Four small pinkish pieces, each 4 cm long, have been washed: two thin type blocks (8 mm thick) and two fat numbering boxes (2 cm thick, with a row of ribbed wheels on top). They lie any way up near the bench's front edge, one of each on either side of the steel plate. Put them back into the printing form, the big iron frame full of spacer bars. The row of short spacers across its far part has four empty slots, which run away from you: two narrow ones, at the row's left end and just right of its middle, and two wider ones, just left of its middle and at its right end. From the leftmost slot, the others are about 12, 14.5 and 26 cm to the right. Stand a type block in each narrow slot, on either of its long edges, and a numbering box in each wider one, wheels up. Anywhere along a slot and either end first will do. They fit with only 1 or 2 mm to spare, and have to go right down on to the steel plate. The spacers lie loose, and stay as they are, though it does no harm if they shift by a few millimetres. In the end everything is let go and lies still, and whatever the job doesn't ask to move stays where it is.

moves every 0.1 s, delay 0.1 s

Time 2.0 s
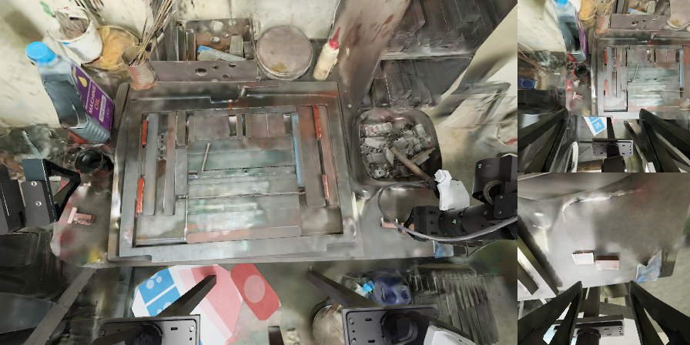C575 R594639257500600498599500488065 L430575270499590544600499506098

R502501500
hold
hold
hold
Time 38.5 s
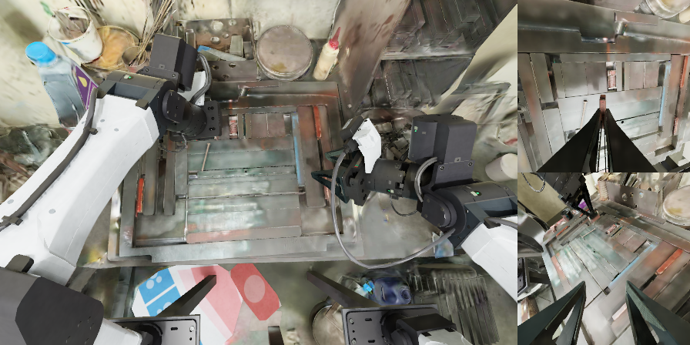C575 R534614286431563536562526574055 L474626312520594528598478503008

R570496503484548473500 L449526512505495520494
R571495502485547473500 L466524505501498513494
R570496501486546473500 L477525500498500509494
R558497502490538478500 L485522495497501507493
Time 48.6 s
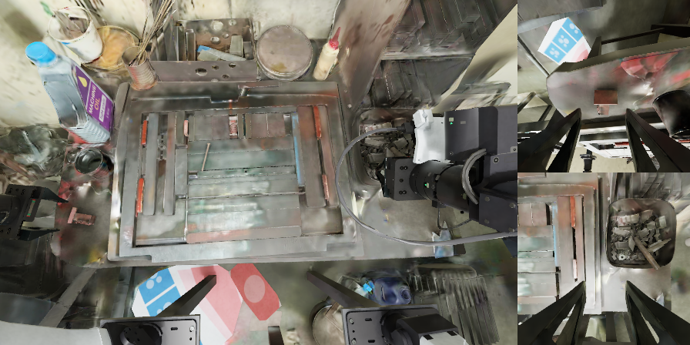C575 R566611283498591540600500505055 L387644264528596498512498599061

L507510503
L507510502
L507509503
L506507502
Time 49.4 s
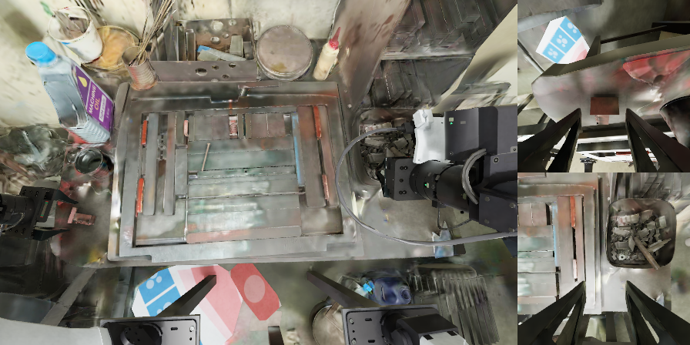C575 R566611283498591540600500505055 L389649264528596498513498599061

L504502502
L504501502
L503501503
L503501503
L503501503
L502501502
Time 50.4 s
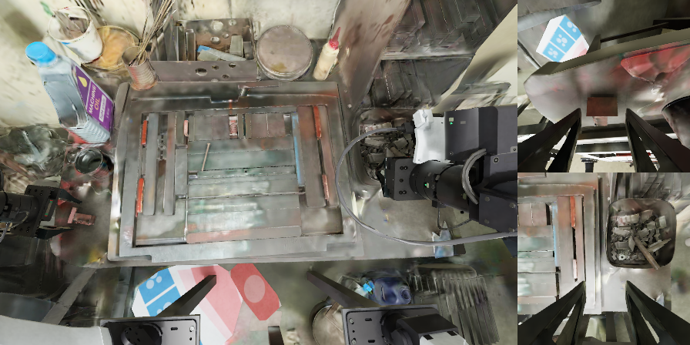C575 R566611283498591540600500505055 L390650265529596498515498599061

L500500500500500500460
L500500500500500500460
L499500500500500500464
L499500500500500500464
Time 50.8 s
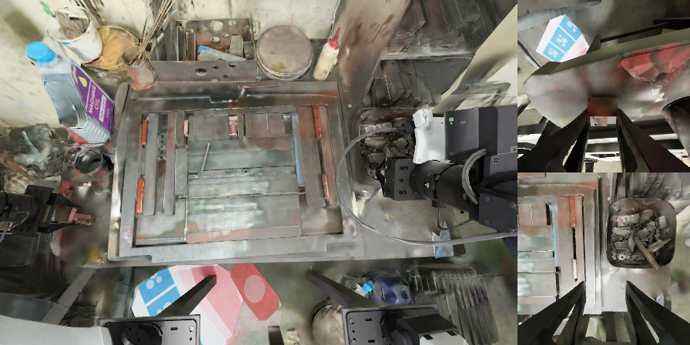C575 R566611283498591540600500505055 L390650264529596498515498599037

L499500500500500500464
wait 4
L494482505503500503490
L488464511505500505490
L491446512508502506490
L494433514511504507490
L519441512519510505490
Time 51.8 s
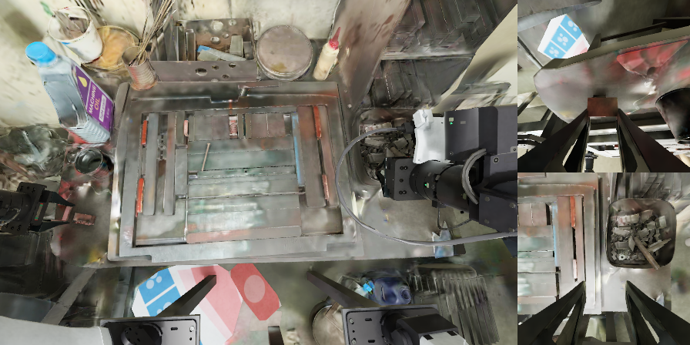C575 R566611283498591540600500505055 L390644265530595497515498599037

L539454515527517504490
L561469516533525501490
L571478517536529499490
L574481519539530498490
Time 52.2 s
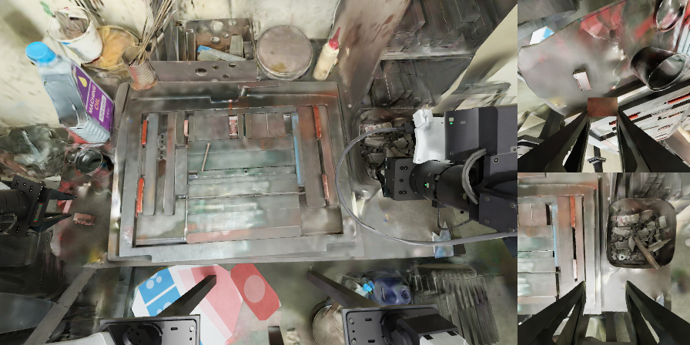C575 R566611283498591540600500505055 L402633269526595517530475592037

L576480519540531497490
R493504505497498503480 L577480519540531496490
R485508510493497505480 L578480518539532496490
R467506519488494512490 L578480516538531496490
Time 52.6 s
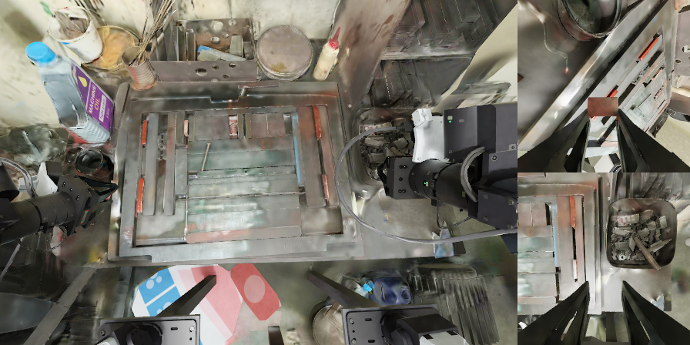C575 R565612284498592539600500505040 L424631276535583544555444562037

R450501525486492518500 L578480514538530495490
R434497529485491524500 L574480511536529495490
R426497528483491527500 L571480508533528495490
R422500525481492529500 L565481506530526496490
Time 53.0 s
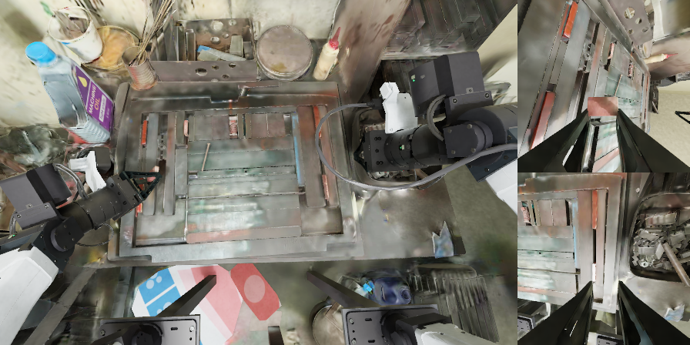C575 R551613293482596521598516512035 L447629284552561560567428515037

R419503522479493530500 L561481504528524496490
R415504516477494531500 L558486503525522496490
R412504512475494532500 L557492501523521496490
R423499504478496528500 L557494501522522497490
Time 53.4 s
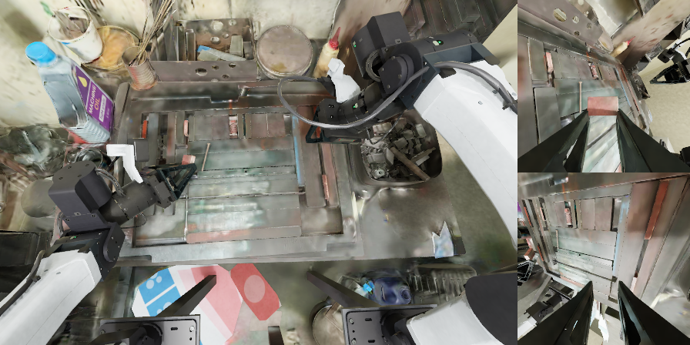C575 R527616301456590497589544512035 L467623290568537563566431469037

R435494498482497524500 L557495502523522498490
R457484491489499517500 L559494504526523498490
R471479488494500512500 L560491507528524499490
R483483487496501508500 L549488509524520500490
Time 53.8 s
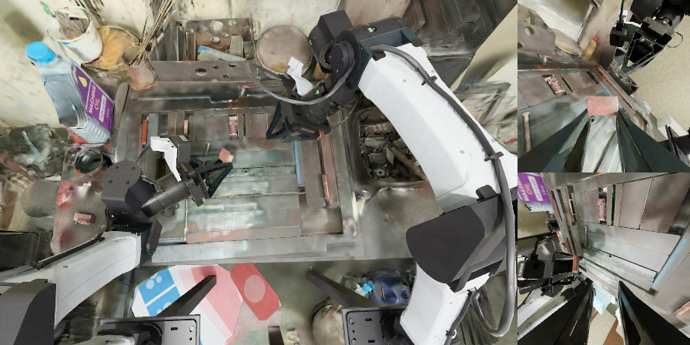C575 R509616301440578481578562506035 L487623292583518552552444436037

R489485489497501505500 L536484509522515500490
R494487490498500504500 L519484506516509500490
R496488491499500503500 L510487504511505500490
R497488492 L504487503508503500490
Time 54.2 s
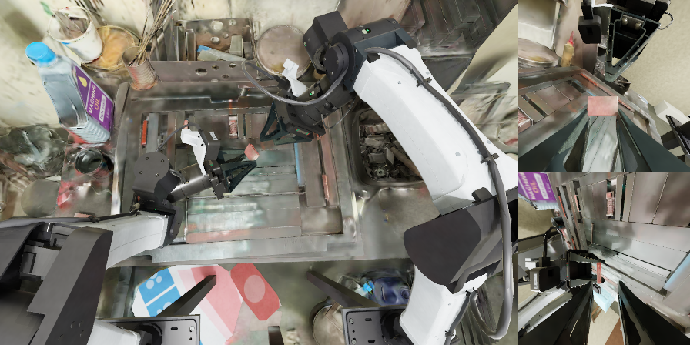C575 R506615300437575479576564503035 L498622294590511542542454422037

R497488492 L504487503508502500490
R497488492 L503487504508502500490
R497488492 L503487504508502500490
R497490493 L502490503506501500490
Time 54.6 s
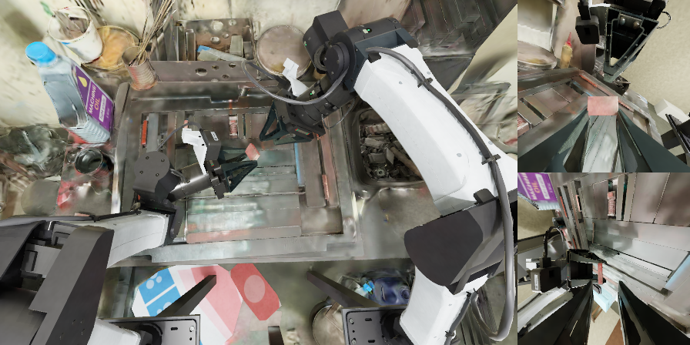C575 R506613299437575479576565503035 L498621294591509541541456420037

R498495495 L502493501504501500490
R499500497 L501495500
R500503499 L500495501
L500496501
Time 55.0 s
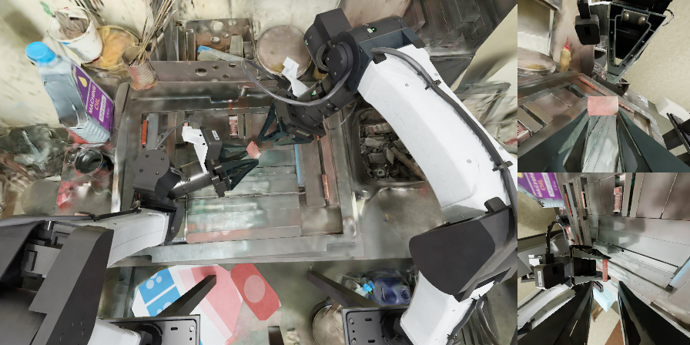C575 R506611298436574479575566503035 L499620294591508540540459418037

L500497501
L500497500
L500497500
L500498500
L500498500
L500498500
L500498500
L500498500
L500498500
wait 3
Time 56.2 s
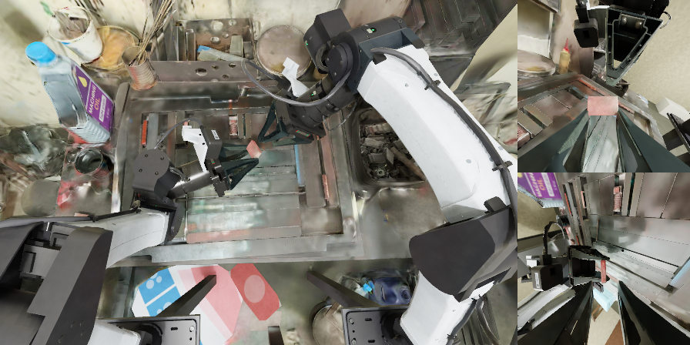C575 R505611298436573479575566503035 L499619294591508540539460417037

hold
R498502499
R495504499
R492507497500499500500
R491509497
R492509497
R494508498
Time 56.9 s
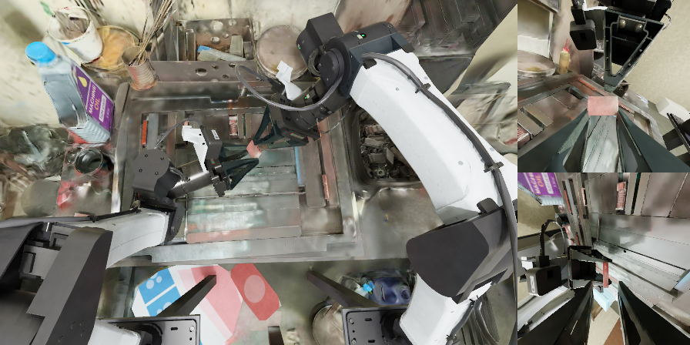C575 R503613297436573478575567505035 L499619294591508540539460417037

R495508498
R495508498
R497506499
R497504499
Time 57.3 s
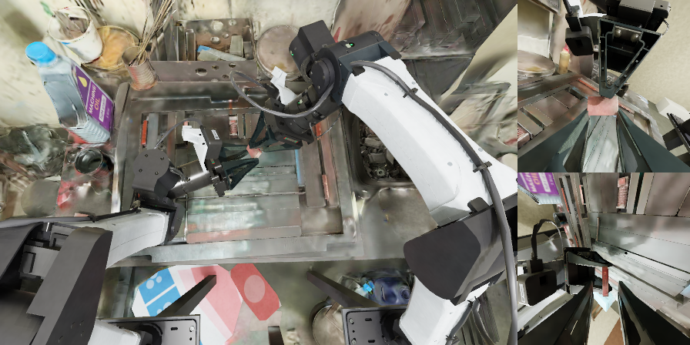C575 R501615296436573477575566504035 L499619294591508540539460417037

R497504500
R498503499
hold
hold
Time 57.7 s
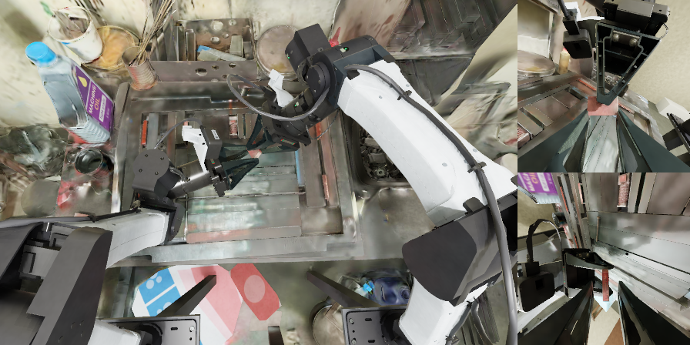C575 R500617295436573477575566504035 L499619294591508540539460417037

hold
hold
hold
R501498501
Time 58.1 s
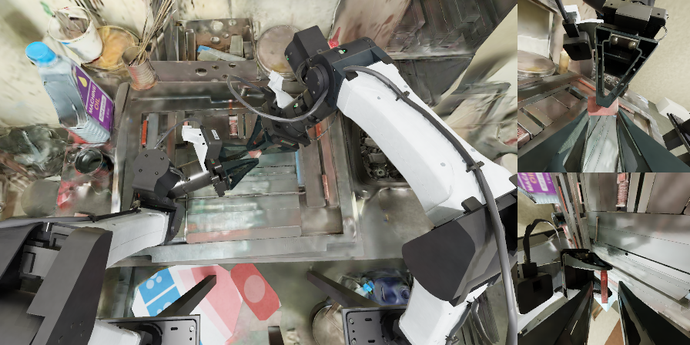C575 R500617295436573477575566503035 L499619294591508540539460417037

R501497501
R501497501
R501497501
R501498501
hold
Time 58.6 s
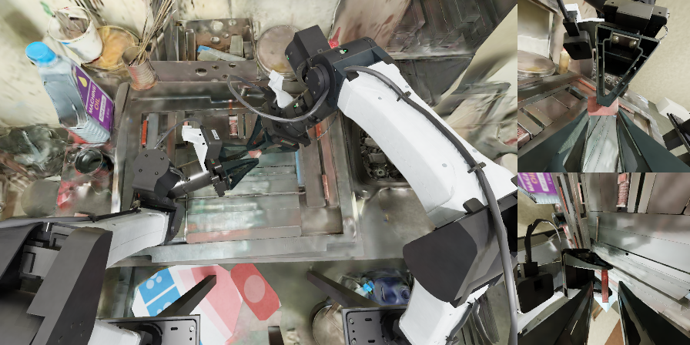C575 R500617295436573478575566504035 L499619294591508540539460417037

hold
hold
R501500501501500500465
R500500500501500500465
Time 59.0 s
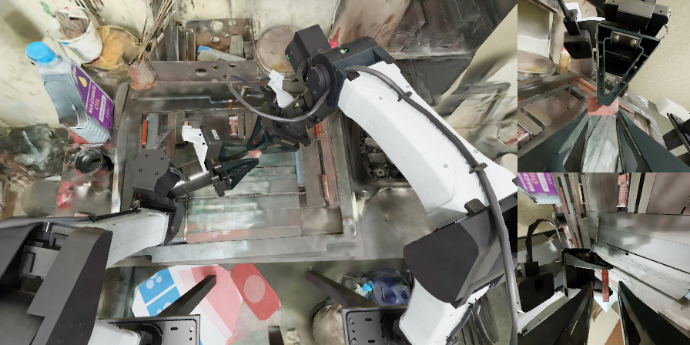C575 R500617296436573478575566504023 L499619294591508540539460417037

R500500500500500500489
R500500500500500500493
R500500500500500500493
R500500500500500500493
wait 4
L500501500499500501518
L500501500499500501518
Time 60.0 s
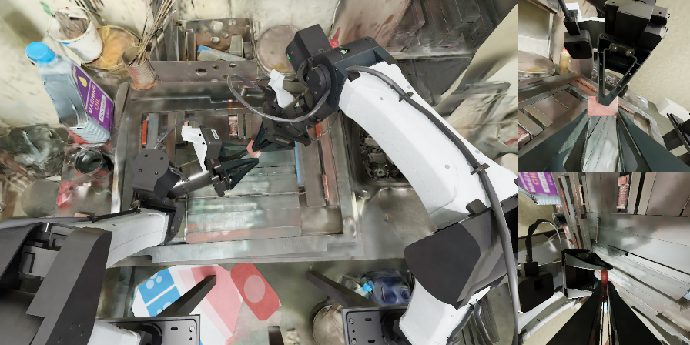C575 R500617296436574479575566504008 L499619294591507540539460417038

L500501500500500500515
hold
hold
L499503500
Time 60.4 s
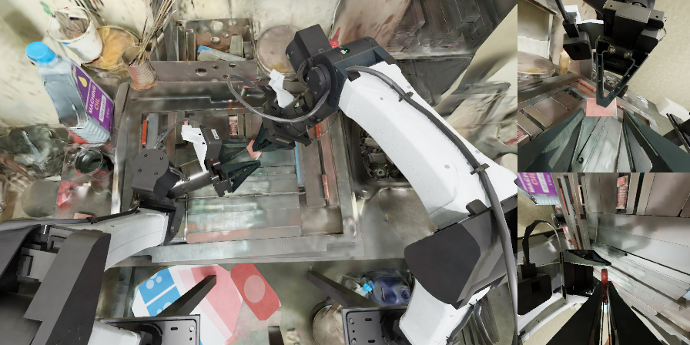C575 R500617296436574479575566505008 L499618294591507540539461417053

L499503500
L499503500
L491501493
L483499485
R499514502501500495493 L471496481499498501500
R498528504501500489493 L462489482501497502500
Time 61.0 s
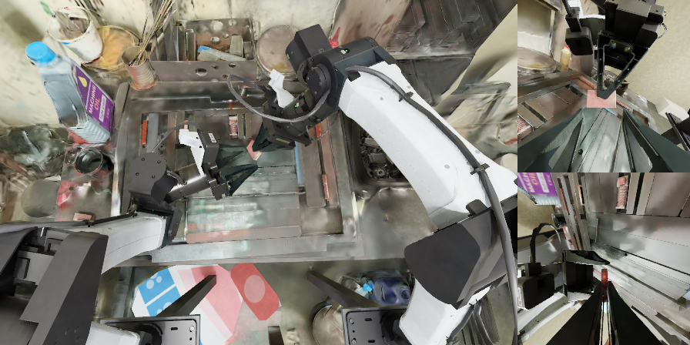C575 R500617296436574479575566505008 L496620292591509541541458419053

R497541509508501478493 L451484489499490506511
R496552515515502469493 L444481494497483511511
R498554522521505462493 L434472503500477517506
R503553527524509459493 L425467513503473523500
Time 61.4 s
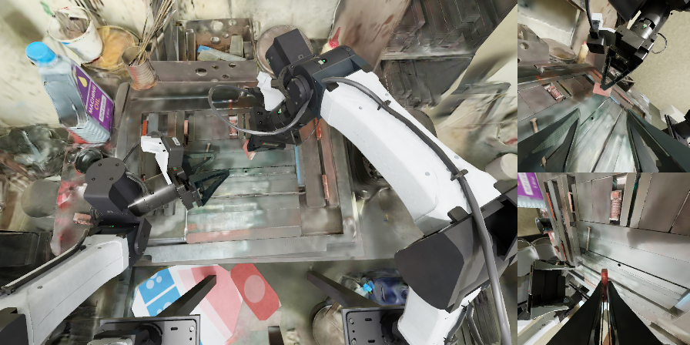C575 R497623298450586489585551514008 L479617288583521552555451433064

R507541532528513461493 L418478515501473528500
R509529536531515464493 L413485514498474531500
R509515538532516469493 L412501504492479532500
R508509538531516472493 L411510498487482533500
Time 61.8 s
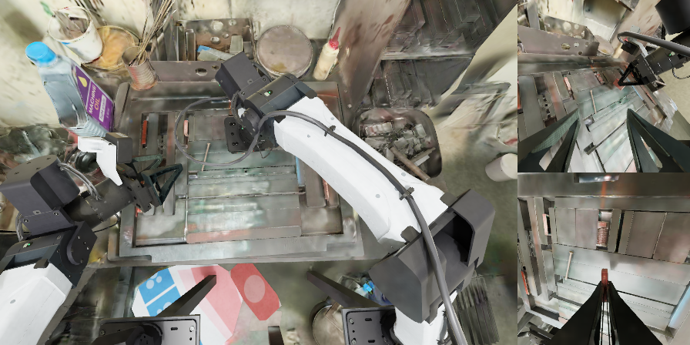C575 R493631305478595520597519518008 L454615288557548567582457461064

R509511535523513479493 L413512491485487533500
R509512534516511485493 L414515485481490533500
R508511529510508490493 L416521477476495531500
R506510524507505493493 L418523472472498529500
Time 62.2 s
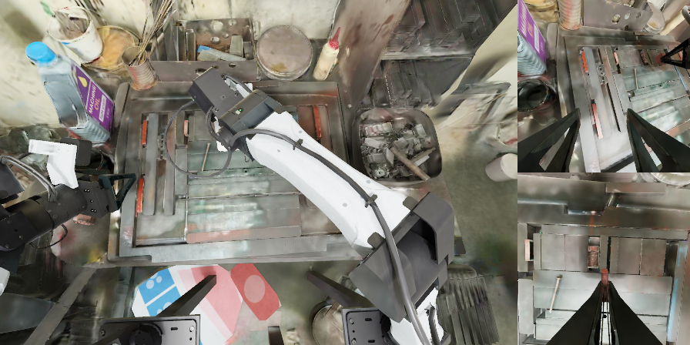C575 R493633313496592540599499512008 L428620282529577557596475485064

R505509517505504495493 L425525467469502526500
R504508513504503496493 L430525464466504523500
R504507512504503496493 L442525467467506518500
R504507511503503496493 L450525471470507514500
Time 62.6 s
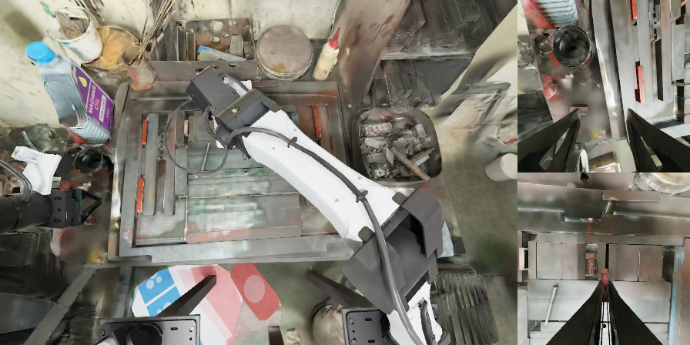C575 R493634315499591542599496510008 L408629270511596525599491492064

R504507511503503496493 L464525481479506510500
R504507511503503497493 L474524490487505507500
R505507507502502497493 L484518496494503504500
R504504505 L488513501498502503500
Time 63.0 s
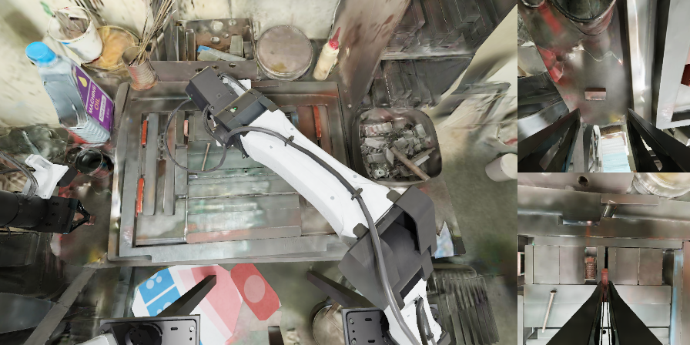C575 R493635316501590544599494509008 L399637264504600502599497487064

R503501504 L493507501
R502500503 L496506498
R501500502 L498506498
L498506498
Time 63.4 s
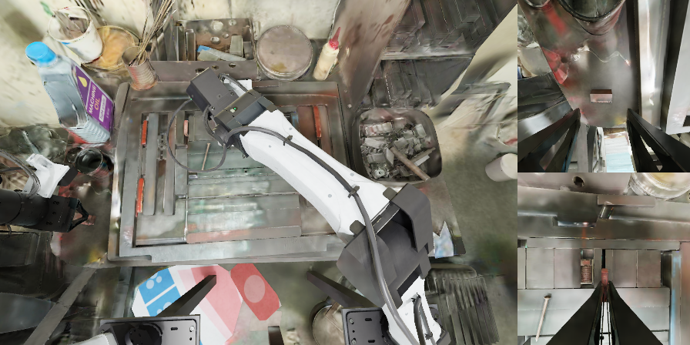C575 R494636317503589545599493508008 L397639264501600502599499486064

L498506498
L498506498
L498504498
L499502499
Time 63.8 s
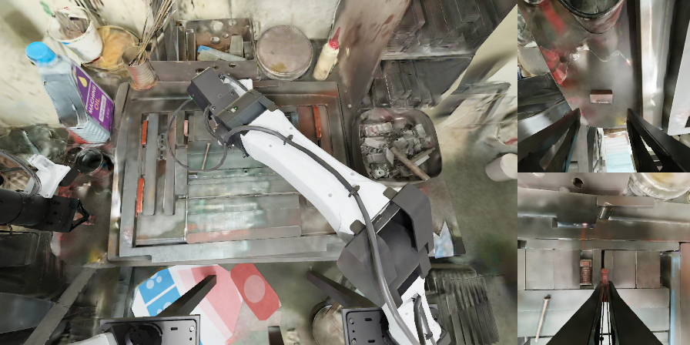C575 R494636318503589545599493508008 L397640264501600501599499486064

hold
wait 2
R499501501500500499493
R499503503500500497493
R500505504500500496493
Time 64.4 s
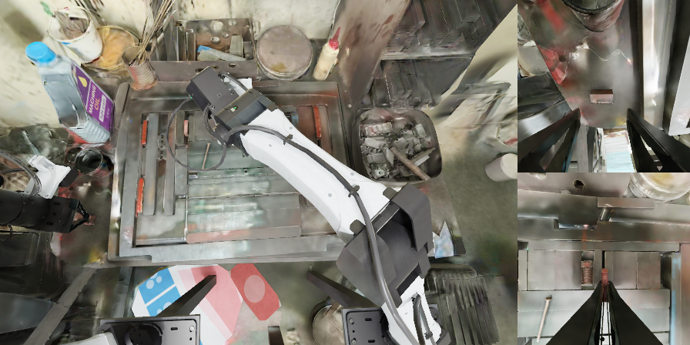C575 R493636318502589546599493508008 L397640264502600500599498486064

R502508503500500494493
R503508502500500493493
R502507503500500492493
R501507502500500493493
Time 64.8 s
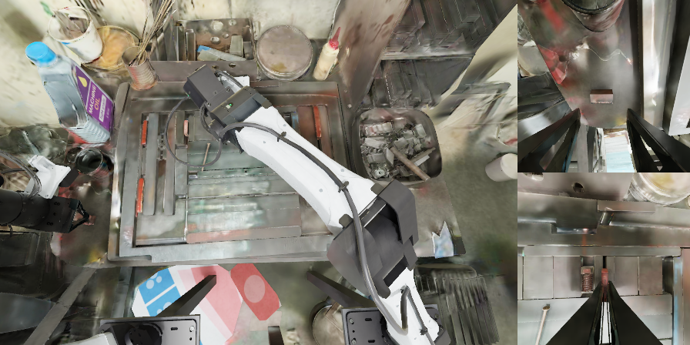C575 R493637321506588546599490507008 L397640264502600500599498486064

R500508501500499494493
R501508499500499495493
R500507498500499496493
R499506498499499497493
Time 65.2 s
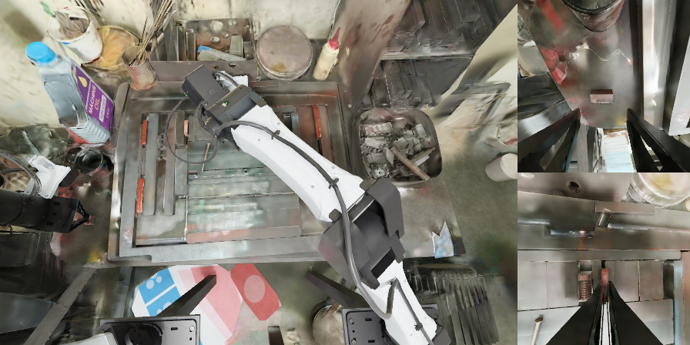C575 R493639322509588547599486506008 L397640264502600500599498486064

R497505499499498497493
R497505498499498497493
R496505497499498497493
R497506497499498497493
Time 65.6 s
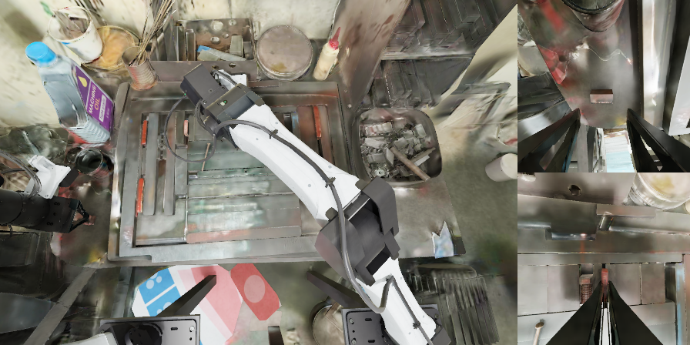C575 R492639324509587548599486506008 L397640264502600500599498486064

R497506497498499497493
R497506496498499497493
R497506496498498498493
R498506495498498498493
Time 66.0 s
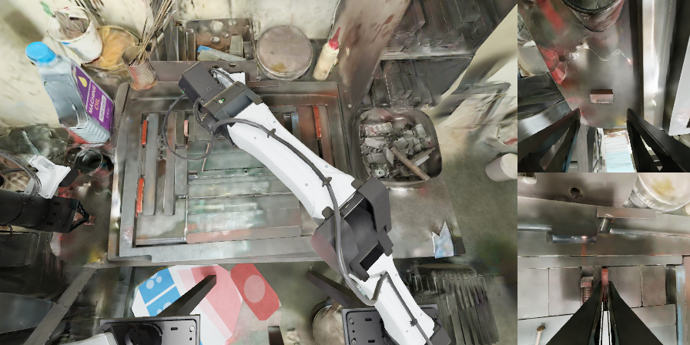C575 R492639324510587548599486505008 L397640264502600500599498486064

R498506494498498498493
R498506494498498498493
R498506494498498498493
R498506494498498498493
R498506495
R498506495
R498506495
R498506496
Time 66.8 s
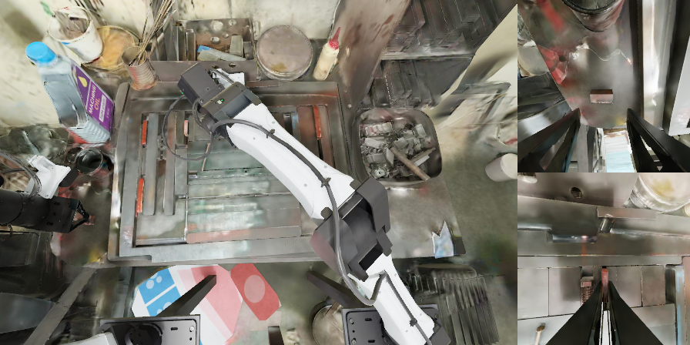C575 R492639324511587548599485506008 L397640264502600500599498486064

R499506496
R499506497
R499506497
R499506497
R499505497
R499505497
R499505498
R499505498
R499495501
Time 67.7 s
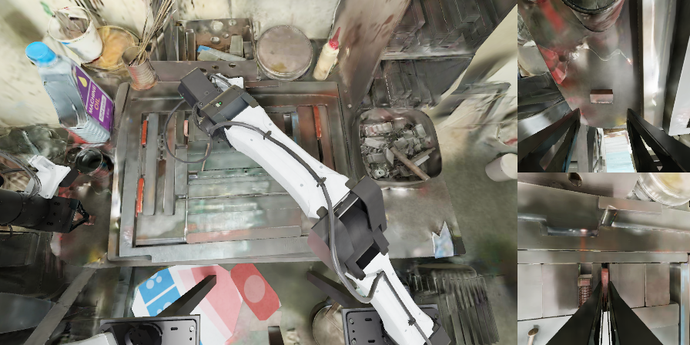C575 R492642323512588546598483507008 L397640264502600500599498486064

R499493502
R499494502
R499494502
R499494502
R500494502
R499494502
R499494502
R500495502 L499506500
R499495502 L499511500499500501500
R500496501 L500517498497500500500
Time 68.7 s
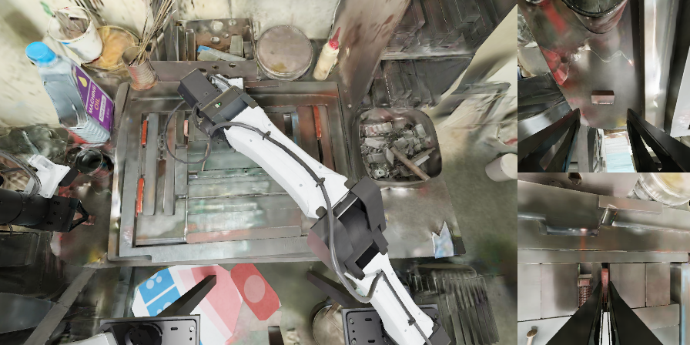C575 R492642323512588546598482507008 L396640265501600502599499486064

R500497501 L503520495496500500500
R500497501 L504520493495500500500
R500497501 L505517492496501500500
R500497501 L505514493496500500500
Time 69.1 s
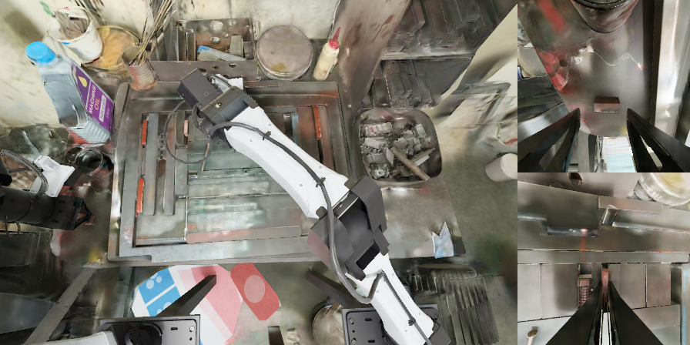C575 R492642323512588546598483507008 L395645266500600501599500486064

R500498501 L506513493497500499500
R500498501 L506514493497500499500
R500498501 L506512493497500499500
L507511494497500499500
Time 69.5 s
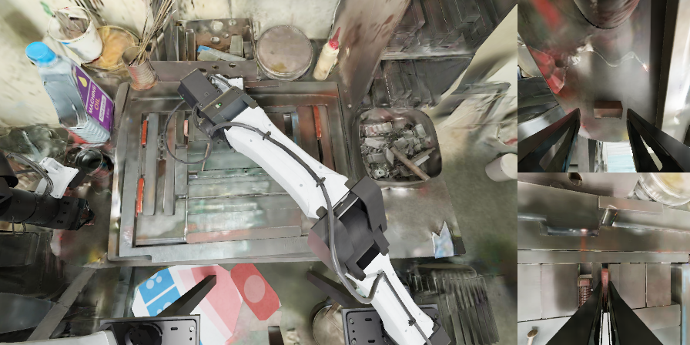C575 R492642323512588546598483507008 L394648265499600500599501486064

L506511494497500499500
L506509494497500499500
L506508493497500499500
L506506494
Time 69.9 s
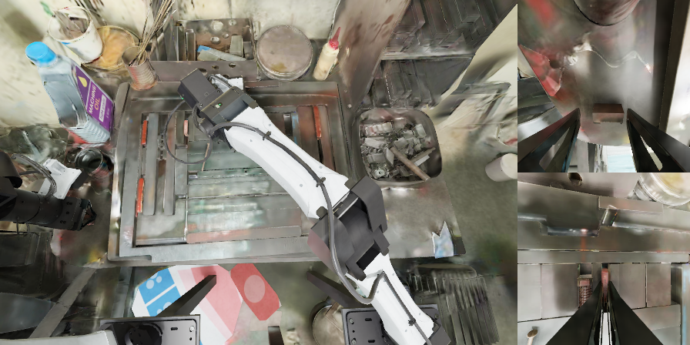C575 R492642323512588546598483507008 L394650265499600500599501486064

L506505494
L506505494
L506505494
L504504495
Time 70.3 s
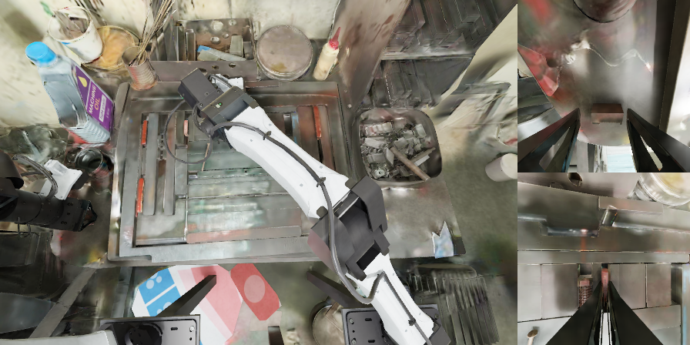C575 R492642323512588546598483507008 L395651264500600499599500486064

L503502498
L502501499
hold
hold
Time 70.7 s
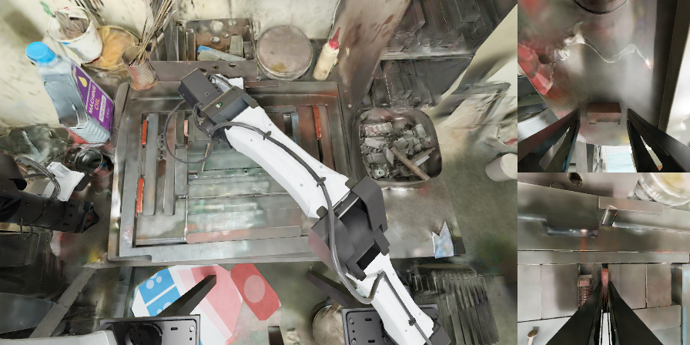C575 R492642323512588546598483507008 L396651264500600498599500486064

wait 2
L501500500500500500460
L501500500500500500460
L500500500500500500460
L500500500500500500461
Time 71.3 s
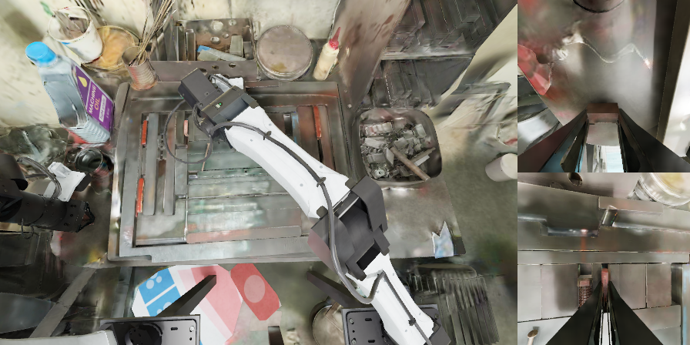C575 R492642323512588546598483507008 L396651263500600497599500486041

L500500500500500500461
L500500500500500500461
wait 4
R500499500501500500514 L495483507503500502490
R500499500501500500510 L491466513506500504490
R501499500500501500507 L493445514508499504490
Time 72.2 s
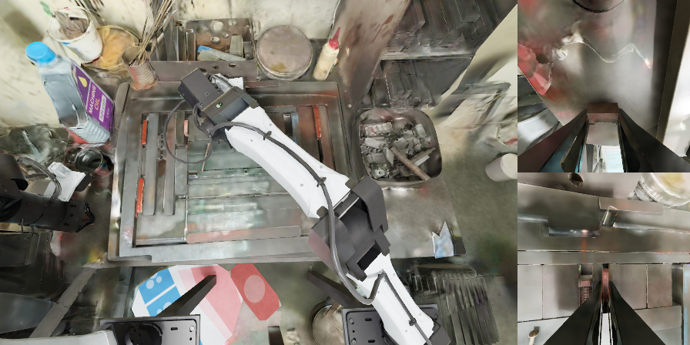C575 R491642323510588547599485507014 L396651263501600496599499486041

R503503498 L494426518510497504490
R501497501501501499500 L510421522513490499490
R498488505503501500500 L525428526515483493490
R499476505 L545441529515475485490
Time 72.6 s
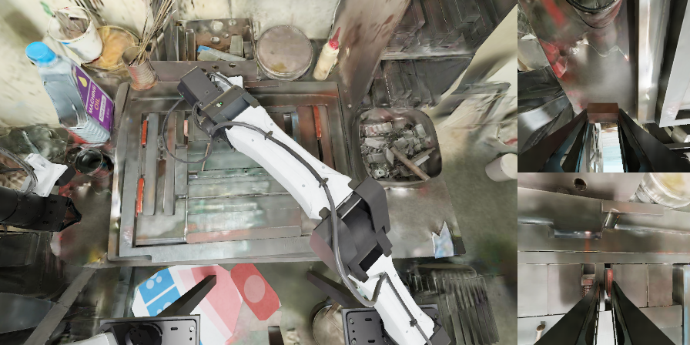C575 R491641323509588547599486508018 L399635263503600497600497491041

R499466505503501501500 L557448532514469480490
R497466502503501501500 L567460534508466475490
R495471499503502502500 L572468535502464471490
R488478489504503507527 L577473537496463469490
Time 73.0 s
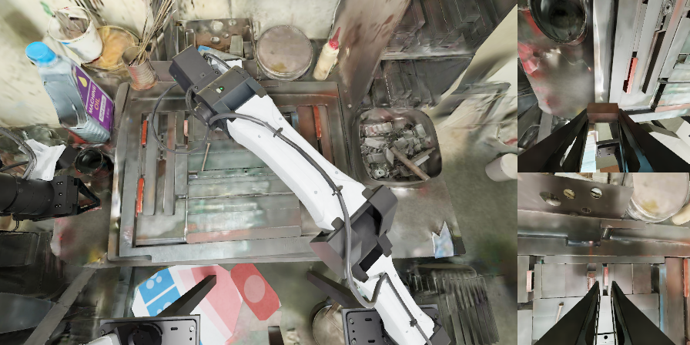C575 R490626323506587549599489507018 L417624270522597504596478516041

R483485478504504511527 L580476539492462467490
R482485465504506516513 L580482539486463467490
R480476461506507521500 L578485538482464468490
R486478460506508523500 L575487541479467470490
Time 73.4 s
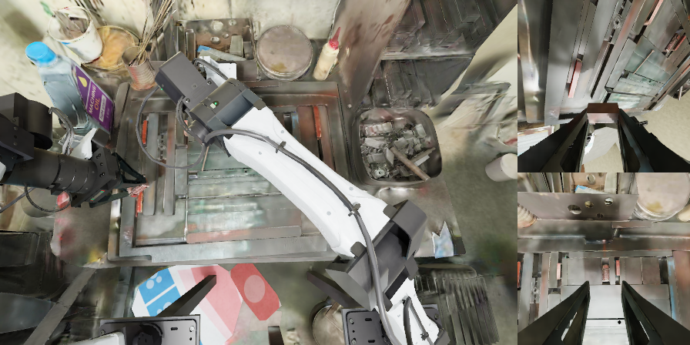C575 R484620316495584555600502505044 L442622279547588503576458549041

R492489461504508522500 L573489543477469471490
R501501461501507520500 L571492545474472472490
R505507462500507520500 L570494545471474472490
R511507463499506521500 L555492538477479477490
